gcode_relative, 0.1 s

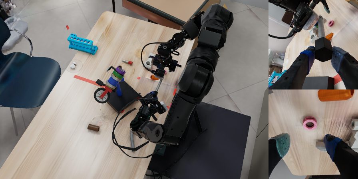R 181 -179 55, 0 -23 -97, 100 -1 0, 46. L 169 35 119, 0 -99 -15, -58 12 -81, 21. Camera -20 739 1240, 21 -52 -83, -93 -38 0

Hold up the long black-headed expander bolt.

T1 G91 G1 X-0.2 Y3.4 Z0.0 A0.8 B0.2 C0.5 S47.2
T2 G91 G1 X-3.5 Y8.5 Z18.4 A-2.0 B-3.4 C2.1 S0.0
